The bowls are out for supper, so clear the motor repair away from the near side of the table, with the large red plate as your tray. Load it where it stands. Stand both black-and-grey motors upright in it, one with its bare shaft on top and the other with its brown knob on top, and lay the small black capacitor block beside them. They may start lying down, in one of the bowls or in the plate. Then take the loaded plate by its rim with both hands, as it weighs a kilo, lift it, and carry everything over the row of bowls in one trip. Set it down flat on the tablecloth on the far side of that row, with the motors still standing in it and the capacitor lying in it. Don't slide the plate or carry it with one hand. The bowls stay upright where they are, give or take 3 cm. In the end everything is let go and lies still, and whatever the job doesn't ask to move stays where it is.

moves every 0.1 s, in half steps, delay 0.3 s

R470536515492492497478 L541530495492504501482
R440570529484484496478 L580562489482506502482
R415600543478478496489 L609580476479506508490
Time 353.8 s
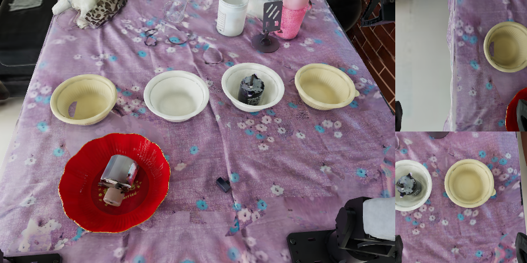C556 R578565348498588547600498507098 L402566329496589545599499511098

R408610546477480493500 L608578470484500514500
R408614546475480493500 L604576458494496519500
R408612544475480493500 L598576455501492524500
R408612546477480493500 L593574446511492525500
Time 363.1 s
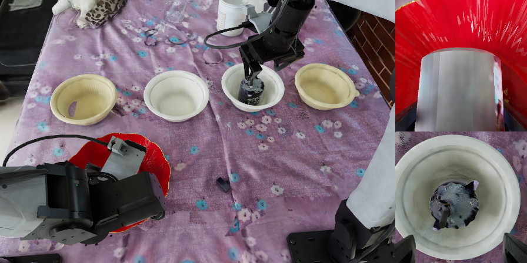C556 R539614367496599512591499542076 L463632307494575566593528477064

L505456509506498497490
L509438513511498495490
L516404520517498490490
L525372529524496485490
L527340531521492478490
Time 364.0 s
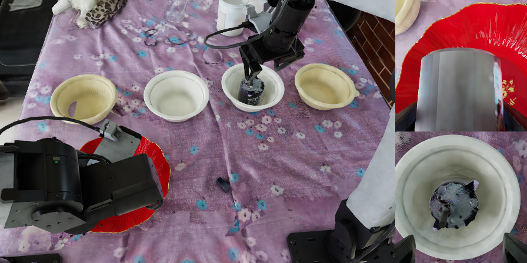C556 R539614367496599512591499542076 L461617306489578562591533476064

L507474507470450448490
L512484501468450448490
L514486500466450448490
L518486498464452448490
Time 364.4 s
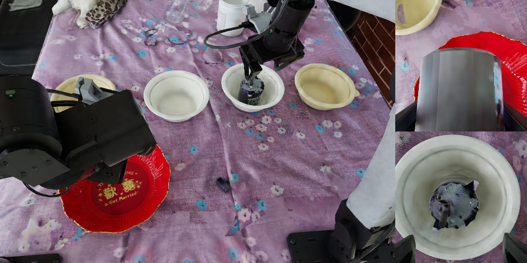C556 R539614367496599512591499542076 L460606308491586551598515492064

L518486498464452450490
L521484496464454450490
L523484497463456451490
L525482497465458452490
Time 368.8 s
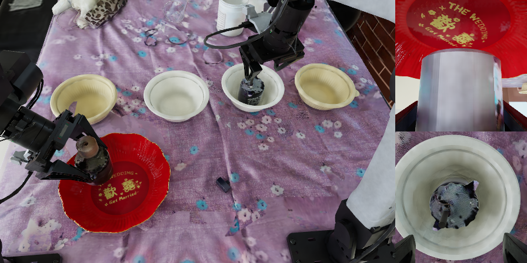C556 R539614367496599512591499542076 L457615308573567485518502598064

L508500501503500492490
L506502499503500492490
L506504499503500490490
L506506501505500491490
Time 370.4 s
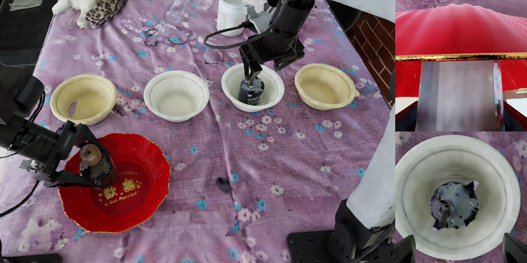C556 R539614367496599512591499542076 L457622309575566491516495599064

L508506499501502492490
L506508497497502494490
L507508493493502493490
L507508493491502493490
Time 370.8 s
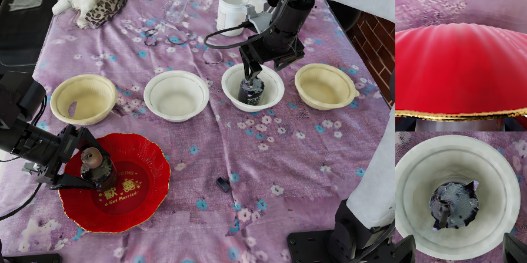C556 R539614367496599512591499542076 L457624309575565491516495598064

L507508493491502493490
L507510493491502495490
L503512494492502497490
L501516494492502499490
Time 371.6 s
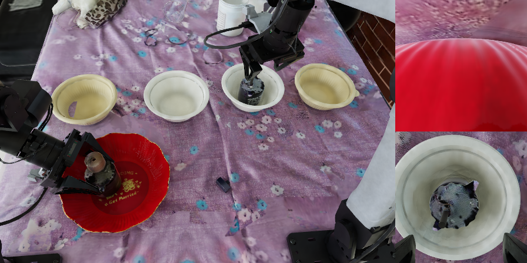C556 R539614367496599512591499542076 L458627307578561485516503599064

hold
hold
hold
R494528501 L500502500500500502521
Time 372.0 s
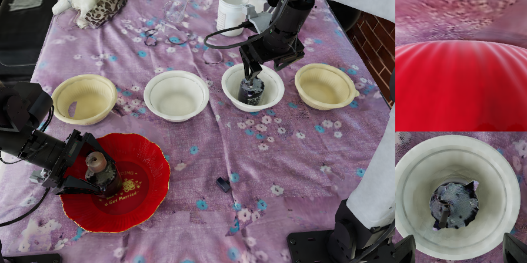C556 R539614367496599512591499542076 L458627307579559485516504599064

R487558505 L500502500500500502521
R491570495 L500502500500500502518
R498582482489500495500 L484488502
R500578486490502497500 L467472504
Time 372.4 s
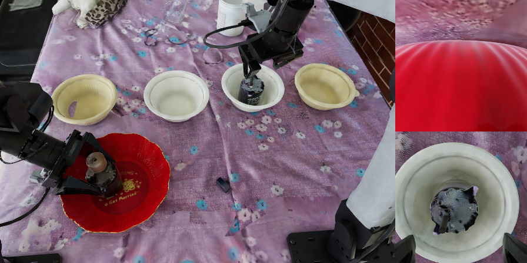C556 R538614370495599515591498542076 L458627307580559485516504599074

R501568490494502497500 L450454514508502503500
R504562486492502497500 L441446525516506504500
R506544483492502497500 L455466521520510504500
R506536485492500497500 L453472525527520509500
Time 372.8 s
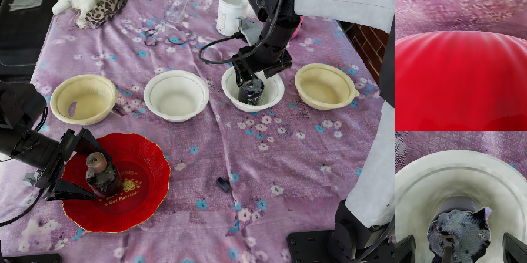C556 R536624371495599515591498542076 L456624306581557484513510599084

R504532486494500497500 L445468524529526511500
R504530484494500497500 L453480525525524513500
R506526483492500497500 L465500524530530516481
R506522483492500497500 L475510521528536517481
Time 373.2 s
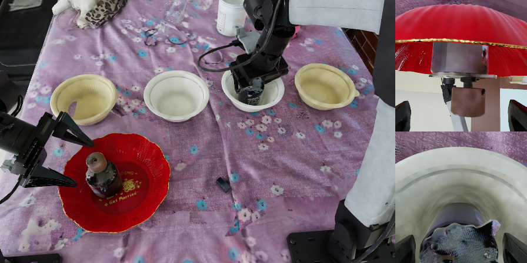C556 R536629371495599515591499542076 L449615310581557486513505599084

R506520483494502497500 L475510525532540518489
R506518485494500497500 L477512526532542520500
R506518485494500497500 L479514524532544520500
R506516485494500497500 L481514524532546522500
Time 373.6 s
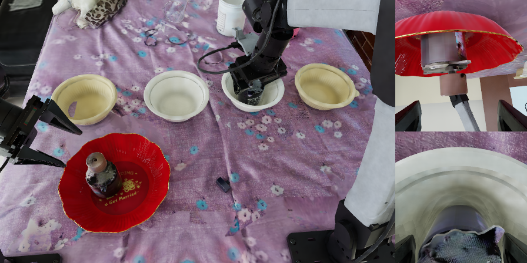C556 R536631371495599514591499542076 L444611315577563488524490597065

R506516485494500497500 L481514526532548522500
R506516485494500497500 L479514526532548522500
R506516485494500497500 L479514526532548522500
R506516485494500497500 L479514526530548522500
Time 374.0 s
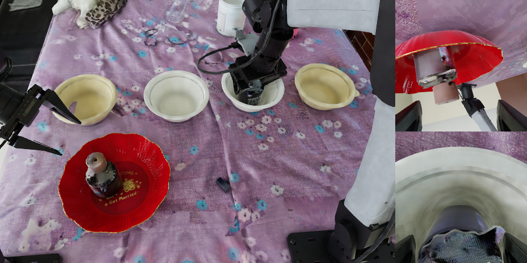C556 R536631371495599514591499542076 L442611320570570487541475588065

R506516485494500497500 L479514528530548522500
R505510491 L478514530530550524500
R503506494 L478514530530550524500
R502504496 L476514531530550524500
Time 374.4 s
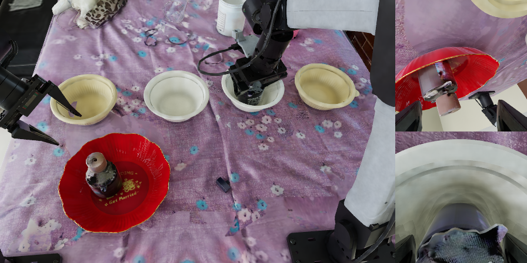C556 R536632370495599513591499542076 L440611325562577487558465573065

R502504496 L476514530526548523500
R502504496 L479514528524544523500
R502504496 L481514524520540520500
R502504496 L484514516512530517500
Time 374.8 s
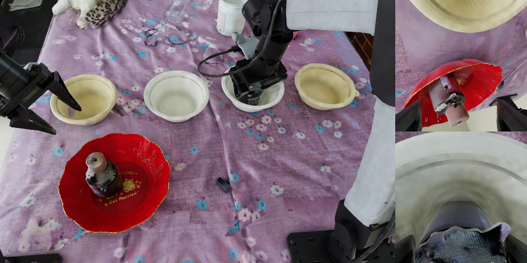C556 R536632370495599513591499542076 L438611330554583489574460554065

R502504496 L484514514510526515500
R502504496 L486514517512526516500
L486512520514530516500
L487512525514530518500
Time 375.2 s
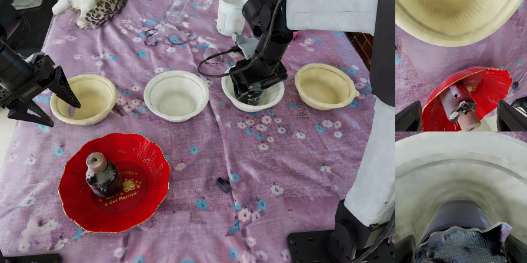C556 R536632370496599512591499542076 L437611333548587489583460539065

L488512521510524515500
L488514513507518513500
L491514509505514511500
L491512509503512510500
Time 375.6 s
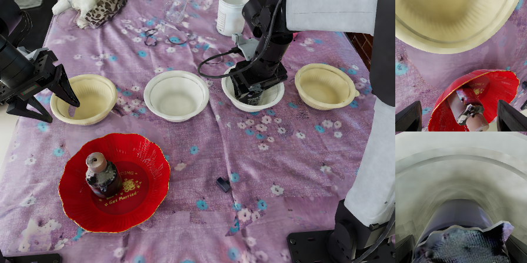C556 R536633369496599512591499542076 L436611335544589490587460529065

L493512507501510510500
L493512507501508510500
L493512507501508510500
L493512507501508510500
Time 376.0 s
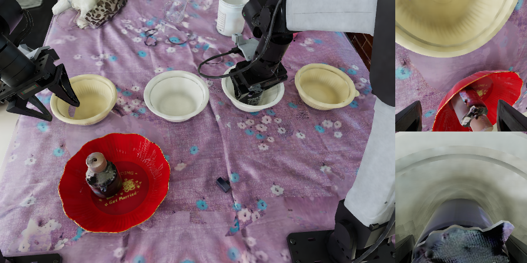C556 R537633369496599512591499542076 L435611335543590491588461526065

L493512507501508510500
L493512507501508510500
L493512507501508510500
L495508507501508508500
L495506506502506504500
L498502504
hold
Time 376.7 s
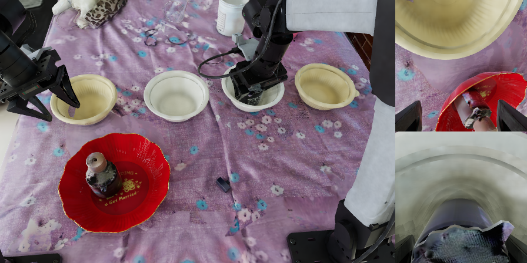C556 R537633369496599512591499542076 L435612335540591490590463524065

hold
R500498500500500500460
R500498500500500500460
R498498500500500500460
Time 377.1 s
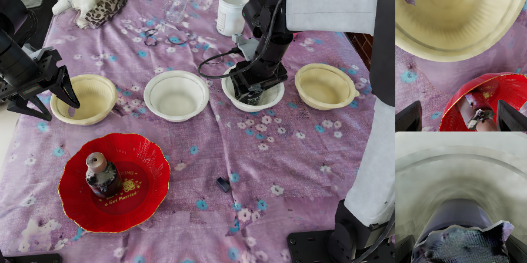C556 R537633369496599512591499542076 L435612336539592490591464522065

R498498500500500502460
R498498500500500502460
R498488500
R498478502
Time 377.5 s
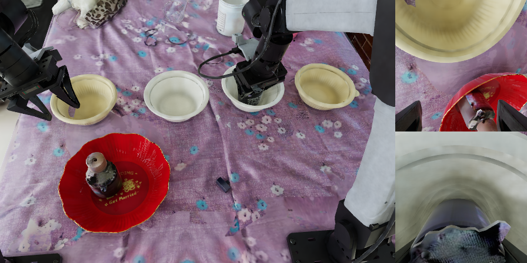C556 R537633369497599512591498542059 L435613336539592489591464522065

R496460504502500502490
R495440507506500505490
R490406517511500505490
R487374529517500508490
R473338529523498511490
R463314524527494513490
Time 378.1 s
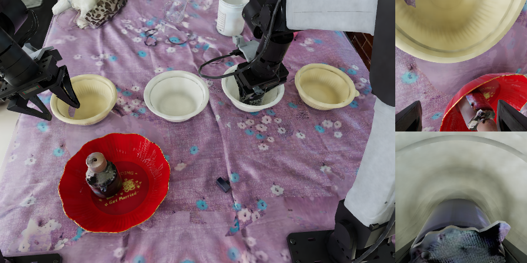C556 R538632366499600507591498542059 L435613336538592489591464522065

R435330488529486513490
R412352460528478515490
R392396427522472515490
R385426412518470514490
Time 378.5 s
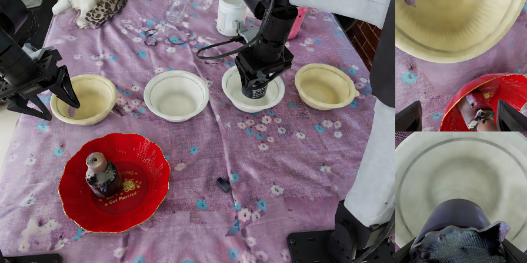C556 R536619365500600504590498544059 L435613336538592490591464522065

R386450402515470514490
R391464397511470513490
R393470397511472513490
R393470399511472513490
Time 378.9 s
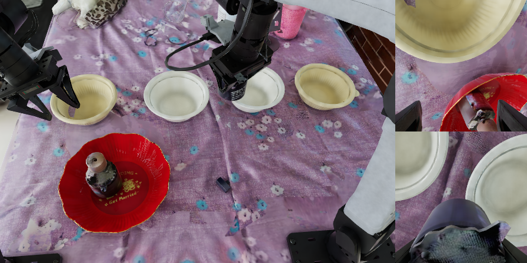C556 R519610351497600508579497561059 L435613336538592490591464522065

R395470399509472513490
R395474401507472513490
R400480410507476511490
R399486418505478509490
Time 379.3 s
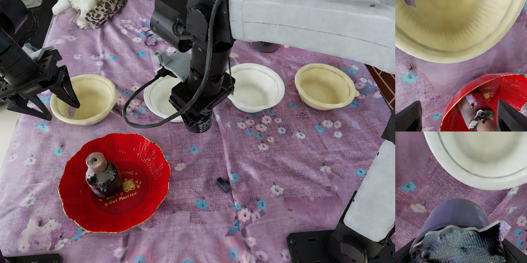C556 R501613331496600506564498576059 L435613336538592490591464522065

R403480436507482511490
R407468447506484515490
R427470469506490517490
R442478483506494517490
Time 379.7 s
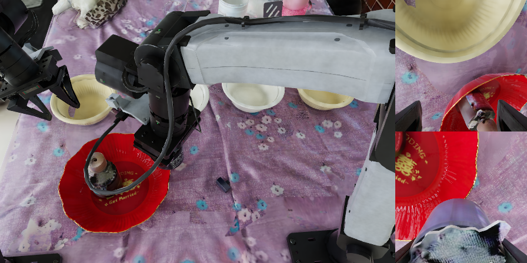C556 R487617313497600504549498587059 L435613336538592490591464522065

R458476499506498517490
R467468506506502515490
R475462507506502515490
R477462509505502513490
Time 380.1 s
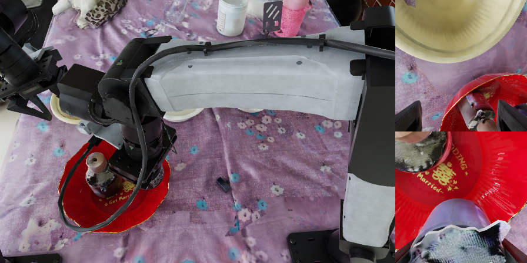C556 R479619306496600504542498591059 L435613336538592490591464522065

R477462507505502513490
R477462507504502515490
R477462507504502515490
R477460507504502515490
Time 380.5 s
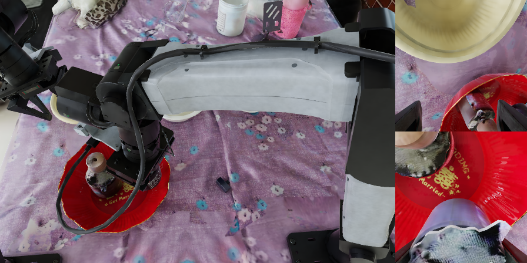C556 R478620305496600505542498591059 L435613336538592490591464522065

R477460507504502515490
R477460507504502515490
R477460507504502515490
R473466507506502515490
R469470505506502517490
R473476503506500517490
R478482499504500515490
R484488498505500511490
R492492497503500508490
R496498496503502506490
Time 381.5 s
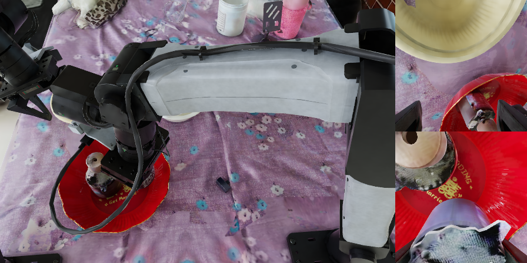C556 R474619306490599507543498590059 L435613336538592490591464522065

R498502496503502506490
R498500496503502506490
R498504496503500506490
R500500500500500500490
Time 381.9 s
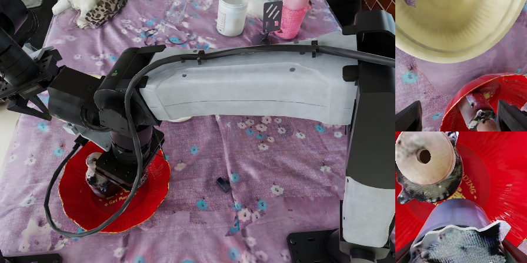C556 R472620306487599508543498590059 L435613336538592490591464522065

R500500500
hold
hold
R509496495
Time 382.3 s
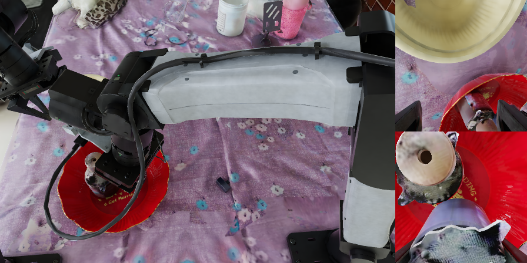C556 R471620306485598509543498590059 L435613336538592490591464522065

R517492492498500496490
R523490489
R519488490
R523486489498500496490
R521484488498500498490
R521480488
R521478488498500500490
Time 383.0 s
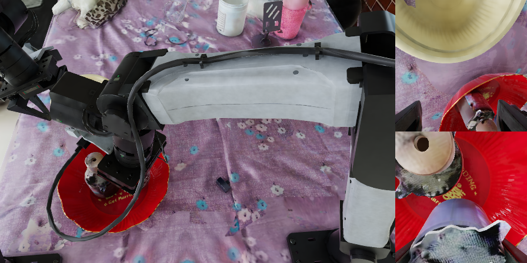C556 R473621305488599508543498590059 L435613336538592490591464522065

R523474489
R517472490
R511472491499500506490
R511472493499500506490
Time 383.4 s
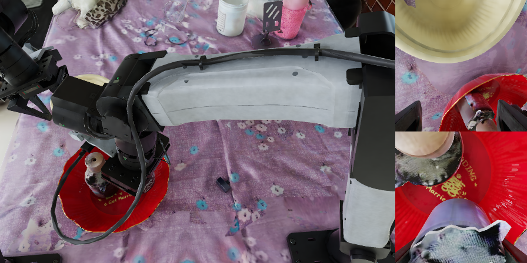C556 R476621304492599507543497590059 L435613336538592490591464522065

R511472493
R511472493
R511472493499498506490
R511472493499500506490
R511472493499500506490
R507478495499500508490
R503484494499500508490
R503486494499498508490
R496488496501500510490
R496490496501500510490
R497492494499500508490
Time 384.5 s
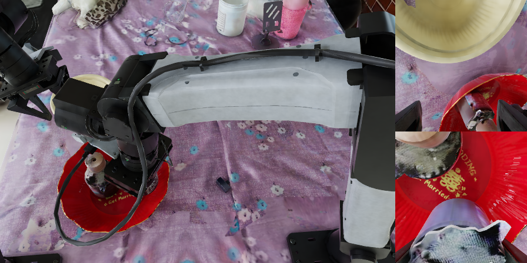C556 R476622303493599507543497590059 L435613336538592490591464522065

R499494494499500508490
R494496495499498508490
R497498494499498506490
R497500494499498506490
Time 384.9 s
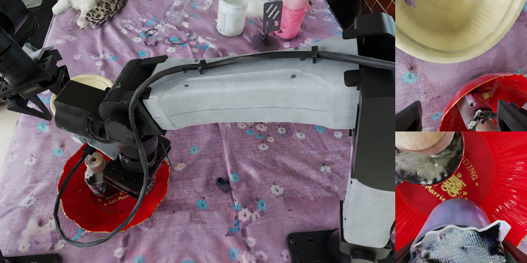C556 R475623304491599508543497590059 L435613336538592490591464522065

R497506494499498506490
R499508494
R499510494
R497512494498500504490
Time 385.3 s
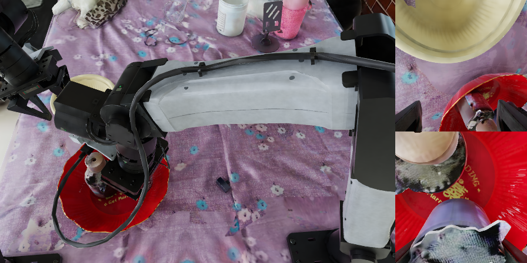C556 R474623304488599508543498590059 L435613336538592490591464522065

R497514494
R501518492
R501522492
R501524492
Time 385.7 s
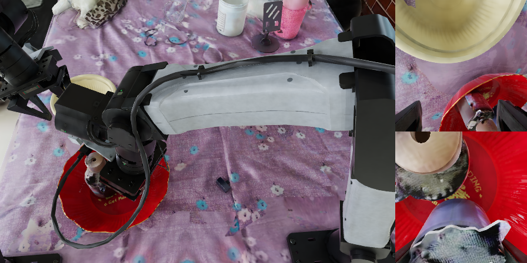C556 R472624304486599509543498590059 L435613336538592490591464522065

R505524493
R507524493
R507522493496500498490
R507524493496500496490
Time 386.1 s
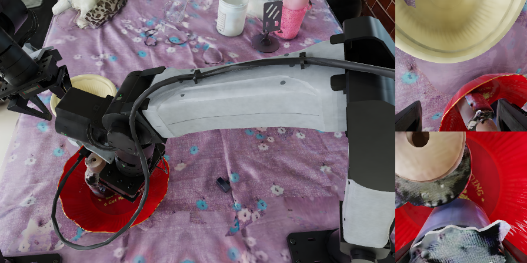C556 R472626304485599509543498590059 L435613336538592490591464522065

R507526493496500496490
R507524493496498496490
R507522493494498495490
R509524491494498495490
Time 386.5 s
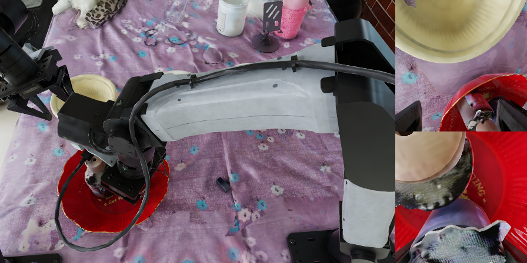C556 R472629304487599509543498590059 L435613336538592490591464522065

R507522493496498496490
R509522493497500494490
R511528493497500494490
R511530491495498491490
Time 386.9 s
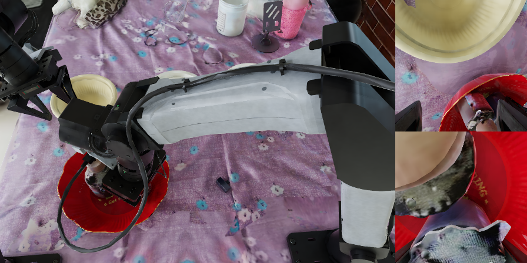C556 R472631304489599508543498590059 L435613336538592490591464522065

R513536491495498491490
R500500500500500500490
hold
hold
hold
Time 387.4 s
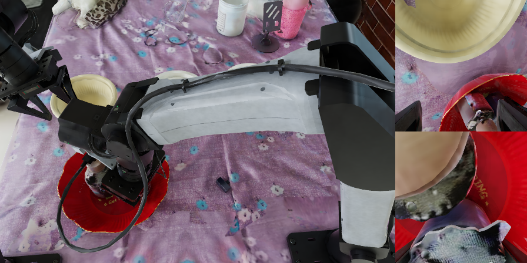C556 R472632304488599508543498590059 L435613336538592490591464522065

R500500498500500500533
R500500498500500500533
R500500498500500500526
hold
hold
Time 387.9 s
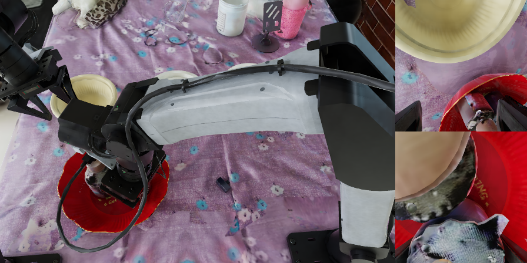C556 R472632304488599508543498590078 L435613336538592490591464522064

hold
R506464497
R513428495
R521392494502502504500
R527370495503506512500
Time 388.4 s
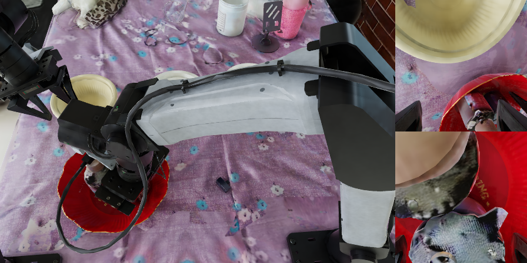C556 R472631304489599508543498590091 L435613336538592490591464522064

R555384494506514517500 L534488482510512501500
R581410495508520515500 L566476465522524504500
R614448493507526509460 L593468444528532505500
R632480493506530505460 L594462436530532505500
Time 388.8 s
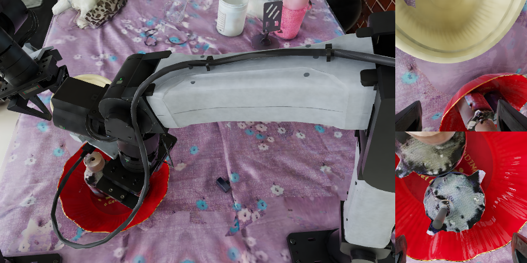C556 R477617302489599508545498589091 L435613336538592490591464521064

R638492494506532505466 L590472436530530505500
R633492497505534507484 L586484437527528507500
R631490501507536509493 L582492435527526509500
R635492501505536507500 L580496439527526509500
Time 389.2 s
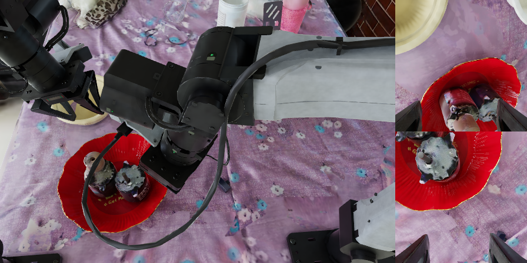C556 R493605300482597514554499584048 L451607330536593499593464495064

R637496502506538505500 L577502440527526509500
R633496503505538507500 L575506444529524511500
R631498503505538507500 L575512444531524512500
R629498503507538507500 L573516446531524512500
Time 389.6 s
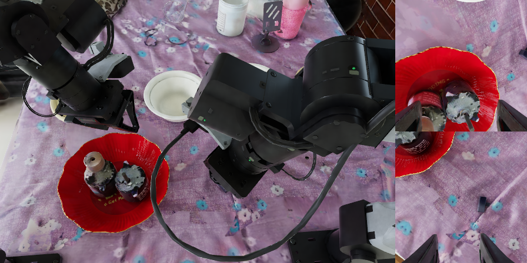C556 R514600298476595520566501575036 L469605320536593507589468468064

R614502503506534505500 L570520450533522512500
R600504505506532505500 L570526454533522512500
R584508506504526500500 L569540458533524514500
R572510502502522498500 L567550459532524516500
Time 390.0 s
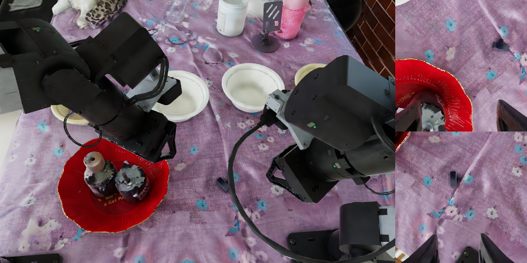C556 R535596297473592528578505562036 L487605310537592516581477446064

R546512503500514496500 L558558468530520516500
R524514503500508496500 L551560478528518515500
R512516501499502494500 L530566501521510512500
R510516501499500492500 L514568516515504512500
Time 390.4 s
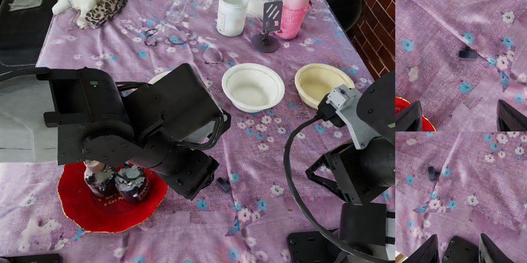C556 R548594297472590534585508551036 L503608301540588525570488429064

R508518501499500492500 L494552517509500511500
R508518499499500492500 L485536510505500511500
R508518499499500492500 L481520506503500508500
R510518501499500492500 L483516504503500506500
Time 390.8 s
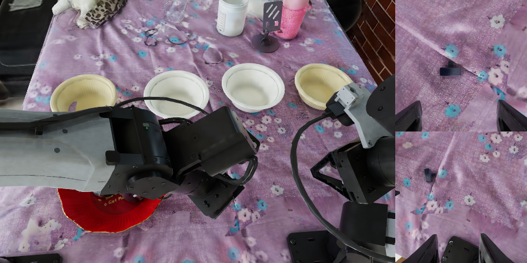C556 R549594297472589535587508549036 L512617300540586530565496424064

R510518501499500492500 L483516504503500506500
R510518501499500492500 L483516504503500506500
R508518499497500492500 L483516504503498506500
R508518499497500492500 L483516504503498506500
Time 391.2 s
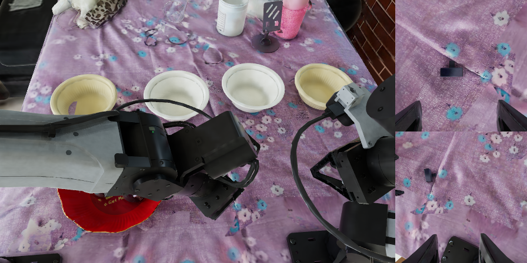C556 R549594297472589535587508550036 L512618300539587531565498424064

R508518499497500492500 L483516506503498506500
R508518499497500492500 L483516504503498506500
R508518499497500492500 L483516504503498506500
R508516499499500494500 L483516504501498506500
R504512498 L483516504501500506500
R502506500 L483516504501500506500
R502504500 L484516502501500506500
R502504500 L484516502501500506500
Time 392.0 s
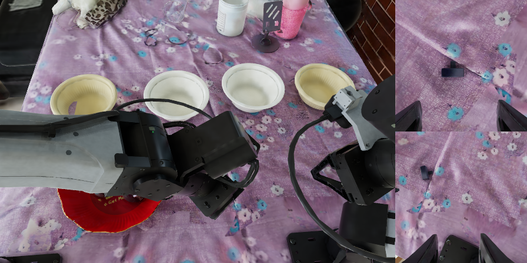C556 R550595297474590534587506549036 L512618301539587531565498424064

L484516502501500506500
L484516500501500506500
L484516500501500506500
L484516502501498506500
L484516502501498506500
L484516502501498506500
L483516504501498506500
L483516504501498506500
